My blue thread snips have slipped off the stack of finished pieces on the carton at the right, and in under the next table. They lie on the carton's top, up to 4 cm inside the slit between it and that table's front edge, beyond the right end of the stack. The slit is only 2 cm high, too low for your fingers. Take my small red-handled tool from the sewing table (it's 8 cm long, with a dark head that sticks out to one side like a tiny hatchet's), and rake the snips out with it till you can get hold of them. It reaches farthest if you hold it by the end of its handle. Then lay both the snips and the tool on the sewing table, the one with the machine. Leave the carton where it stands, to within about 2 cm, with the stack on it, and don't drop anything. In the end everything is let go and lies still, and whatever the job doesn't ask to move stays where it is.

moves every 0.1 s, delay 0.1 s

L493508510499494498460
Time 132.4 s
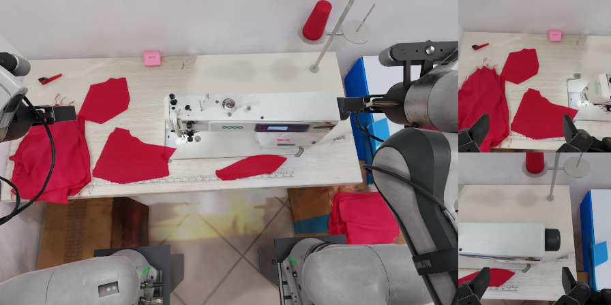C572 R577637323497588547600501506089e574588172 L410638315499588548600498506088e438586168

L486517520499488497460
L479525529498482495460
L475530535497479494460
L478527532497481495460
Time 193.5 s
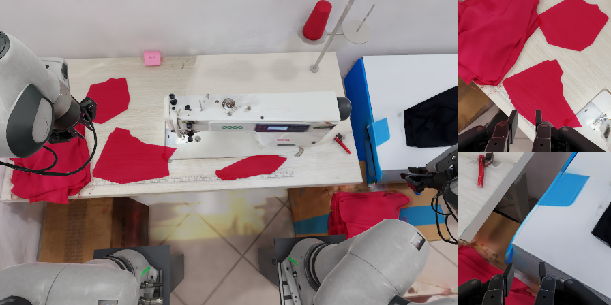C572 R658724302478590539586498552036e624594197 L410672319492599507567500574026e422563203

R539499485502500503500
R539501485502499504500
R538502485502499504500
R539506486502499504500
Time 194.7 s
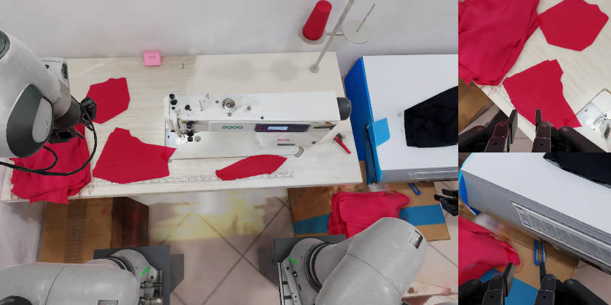C572 R690739287478589541588500548036e633612193 L410672319492599507567500574026e422563203

R509533510501497501500e517534508
R509527510
R509521508
R509516507
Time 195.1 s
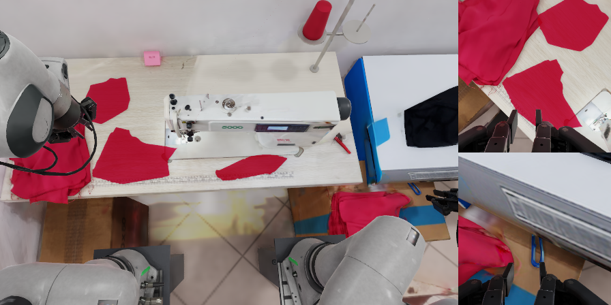C572 R690748288476588541587501548036e637620194 L410672319492599507567500574026e422563203

R508512506
R508510506
R508509506
R508509506
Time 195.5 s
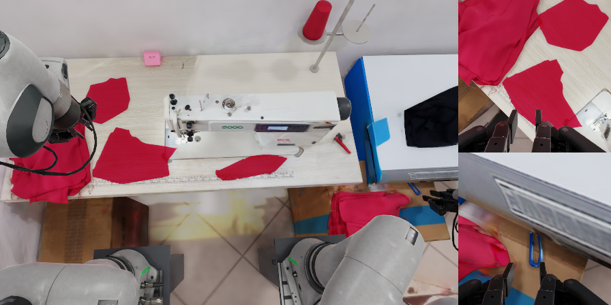C572 R691752288476588541587502548036e638624195 L410672319492599507567500574026e422563203

R508509506
R507506506500498498500
R507503506500498498500
R507500506501498498500
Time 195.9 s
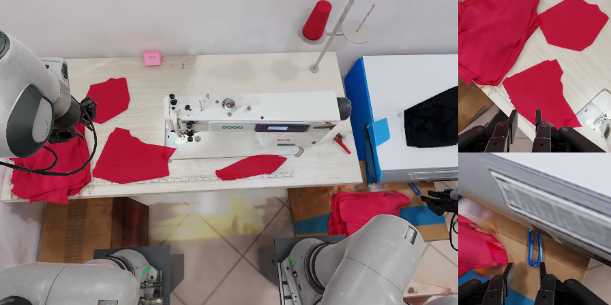C572 R691755289475588540587502549036e639626196 L410672319492599507567500574026e422563203

R507499505501498498500
R507498505501498498500
R507498505501498498500
R506498505
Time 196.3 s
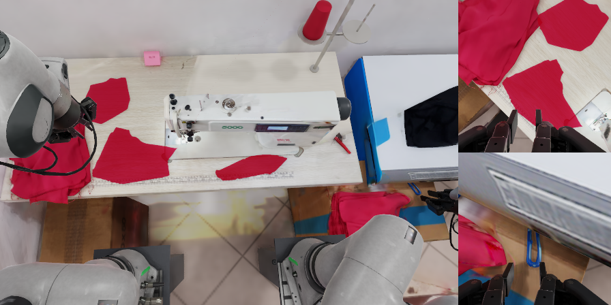C572 R692755289476588541587501549036e639626196 L410672319492599507567500574026e422563203

R504498504
R502499503
hold
hold
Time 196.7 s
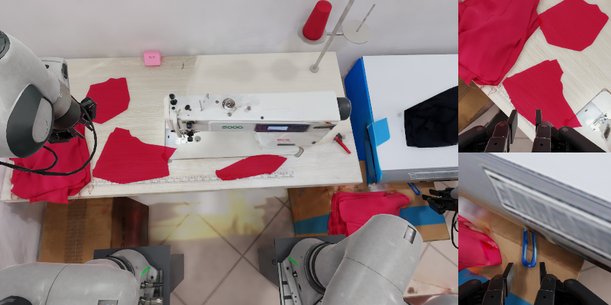C572 R693755290476588540586500550036e640627197 L410672319492599507567500574026e422563203

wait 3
R497505502
R496511504
R495515506500501500500
R496514504
R497514503
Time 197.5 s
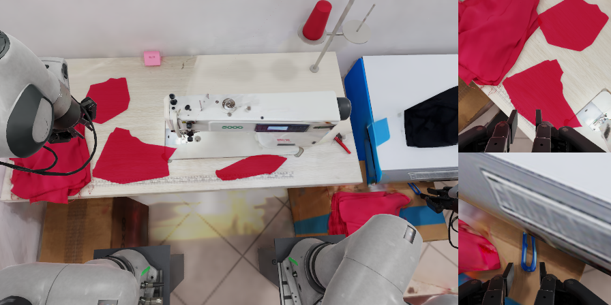C572 R692757292476587542587500550036e640628197 L410672319492599507567500574026e422563203

R499512502
R499512502
R500510501
R500510502
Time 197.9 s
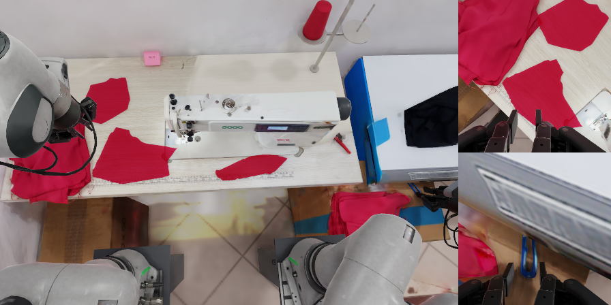C572 R691760293476587542587500550036e641630198 L410672319492599507567500574026e422563203

R500510502
R500510502
R500509501
R501507500
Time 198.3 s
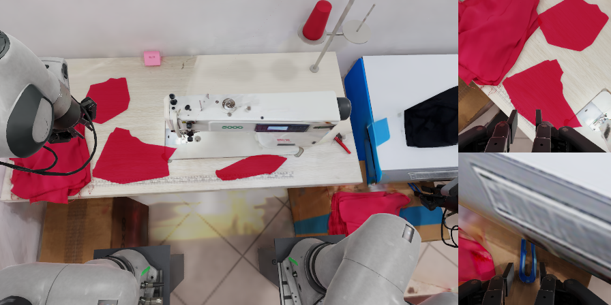C572 R690761294476587542586499550036e641631199 L410672319492599507567500574026e422563203

R501505498497502499500
R502504497497502499500
R501503497497502500500
R500503497497501500500
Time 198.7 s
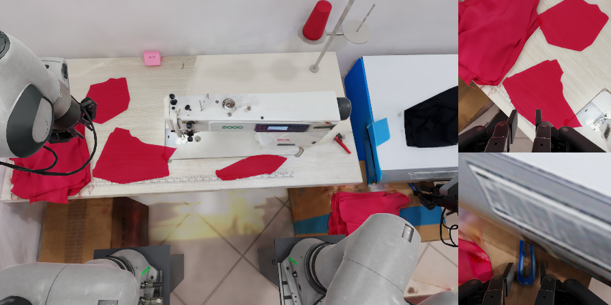C572 R691762295476587542587499550036e642632200 L410672319492599507567500574026e422563203

R501502497
R501501498
R501500498
R500499498
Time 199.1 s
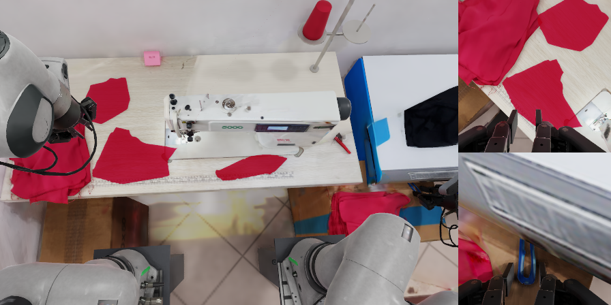C572 R691763295476588541587500549036e642632200 L410672319492599507567500574026e422563203

R500499498
R500499497
R500499497
R500499498
R499499498
hold
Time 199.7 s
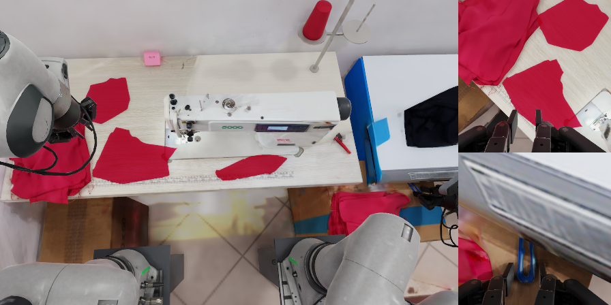C572 R691763294477588541587500549036e642632200 L410672319492599507567500574026e422563203

hold
hold
R498499500
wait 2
R498499500500500500464
R498499500500500500464
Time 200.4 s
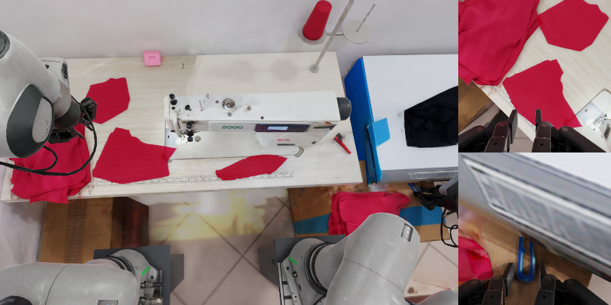C572 R691763294477589540587500550033e642631201 L410672319492599507567500574026e422563203

R498499500500500500467
R499500500500500500477
R500500500501501500478
R500500500501501500478
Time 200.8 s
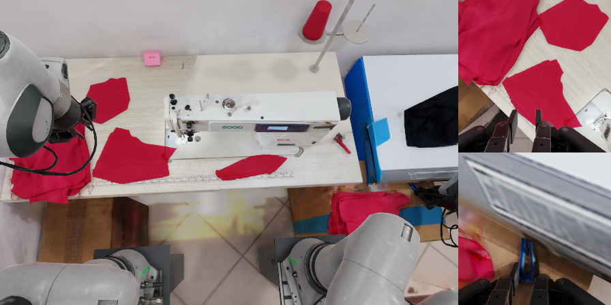C572 R691763294477589540587500550022e642631201 L410672319492599507567500574026e422563203

R500500500501501500478
hold
hold
hold
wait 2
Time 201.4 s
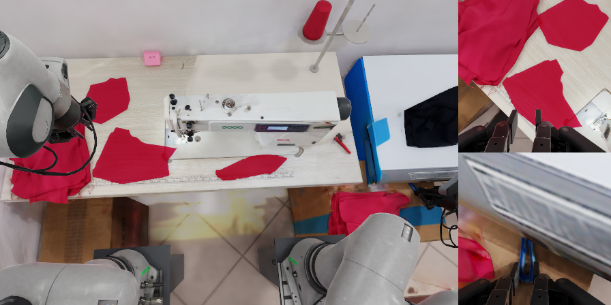C572 R691763294477588541587500549022e642631200 L410672319492599507567500574026e422563203

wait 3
R509498497500495500490
R518496492500490500490
R522495488500482500490
R524495486500477501490
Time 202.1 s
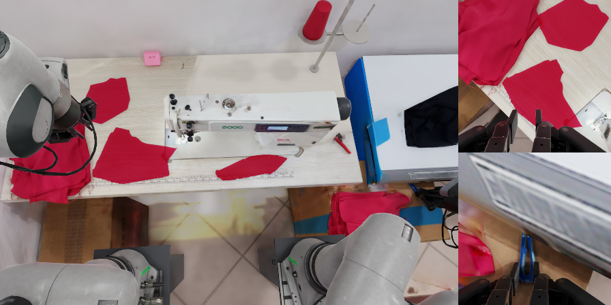C572 R693762291475589538584500555022e642631201 L410672319492599507567500574026e422563203

R520497490501474502490
R515500495502473502490
R511502499503473503490
R508503501503473503490
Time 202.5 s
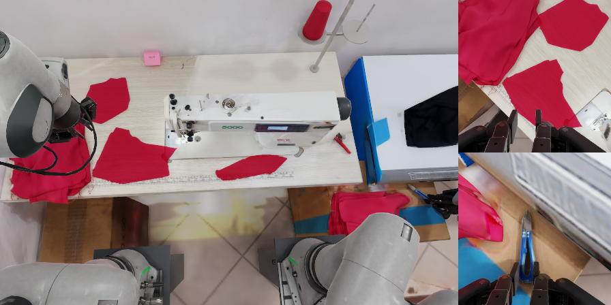C572 R697760285466590528565501576022e643632203 L410672319492599507567500574026e422563203

R507492501503476503490
R506481501502478502490
R503459503502486501490
R500442503501492500490
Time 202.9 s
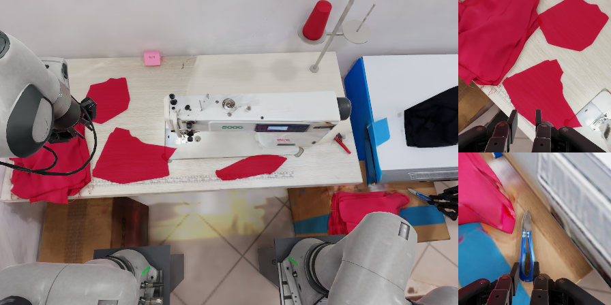C572 R698756286462589523551500586022e644631206 L410672319492599507567500574026e422563203

R494429501499496499490
R485420498e481451479
R466425499498501500490e475447475
R450434502498502501490
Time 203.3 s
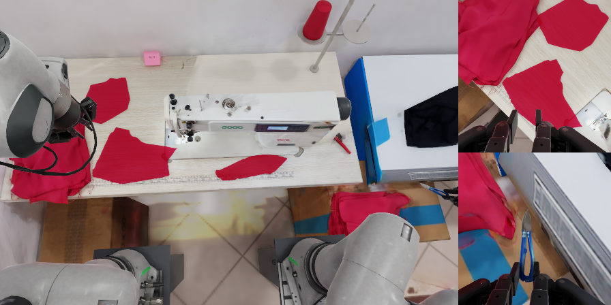C572 R697734288464591523550498587022e640620202 L410672319492599507567500574026e422563203

R440456504498503501490
R437473506498503502490
R439485508499504502490
R456491506500503501490
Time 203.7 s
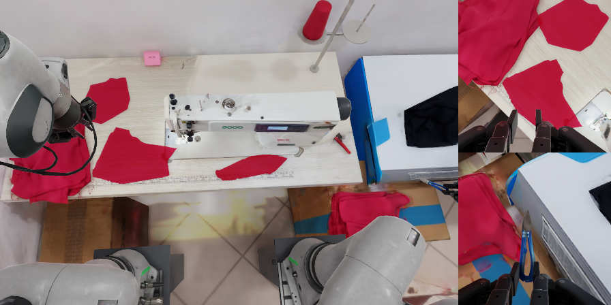C572 R683726290464591522552500586022e635611196 L410672319492599507567500574026e422563203

R459491507500503501490
R459491507500503501490
R455490509500504501490e485484489
R464491507e487488491
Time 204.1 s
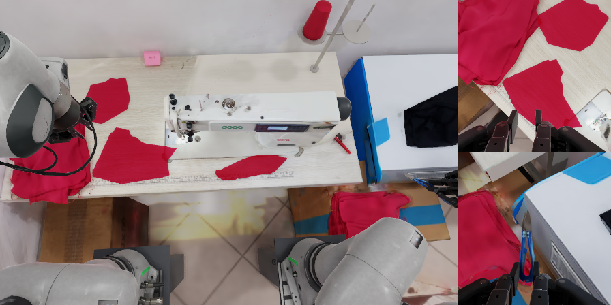C572 R670725293464590523554500584022e631607194 L410672319492599507567500574026e422563203

R464492506
R463493506500503499490
R459493508500503498490
R468494506499502498490
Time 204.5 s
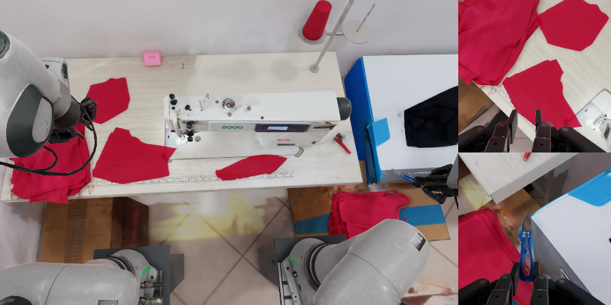C572 R659724296463589525557500582022e628604192 L410672319492599507567500574026e422563203

R467494505499502498490
R465494506499503498490
R460493508499503498490
R469494505
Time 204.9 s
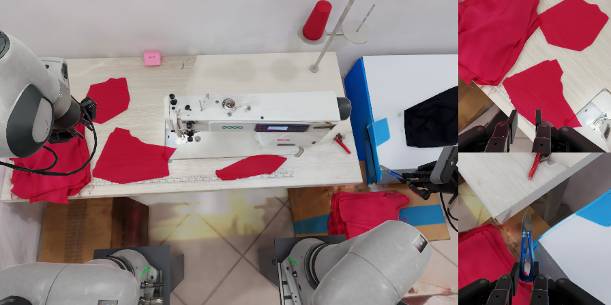C572 R645722300463589526559500581022e625601191 L410672319492599507567500574026e422563203

R468494505499502498490
R467494505499502498490
R461494507499503498490
R470495505499502498490
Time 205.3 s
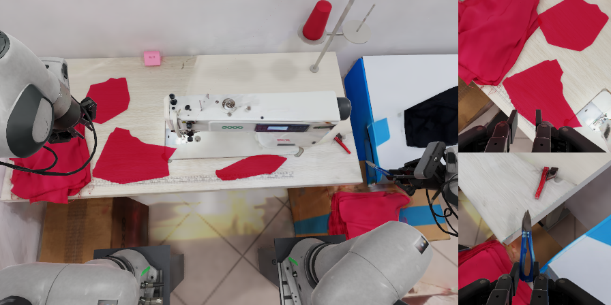C572 R636721302464589527561501580022e623598192 L410672319492599507567500574026e422563203

R469496506499502498490e493490501
R468496506500503498490e493490503
R462496509500503498490
R471496506500503498490
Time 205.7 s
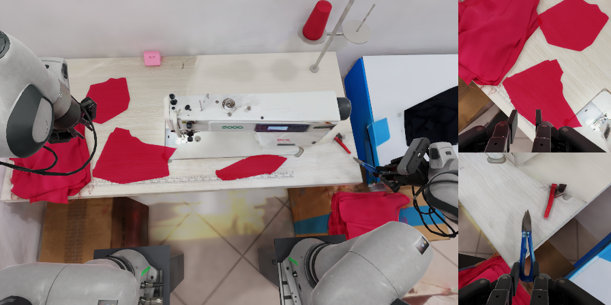C572 R624721305464589528563501578022e622595193 L410672319492599507567500574026e422563203

R471503506500503498490
R473508506500503498490
R472512507500503499490
R475514507e511497520
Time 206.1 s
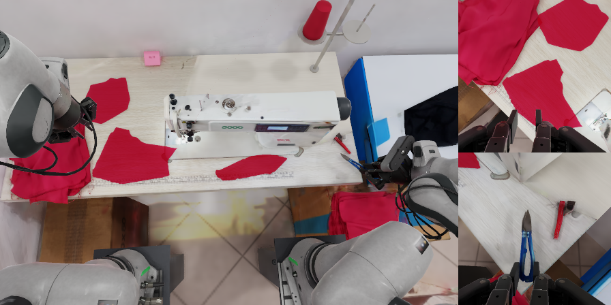C572 R613722307465589530565501576022e623593196 L410672319492599507567500574026e422563203

R483516506e513502519
R491517505500501499490
R497517504
R499515503501502499490
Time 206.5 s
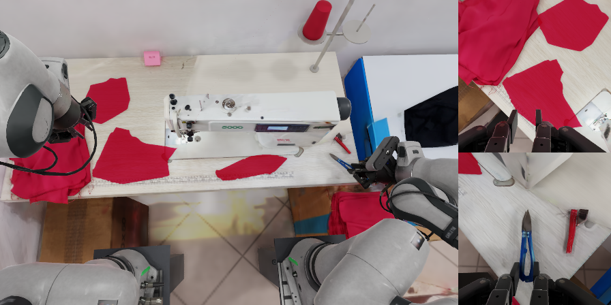C572 R608726307465589530566501575022e625594200 L410672319492599507567500574026e422563203

R501513504
R502512504
R503511504
R504511504500500499490e510507509
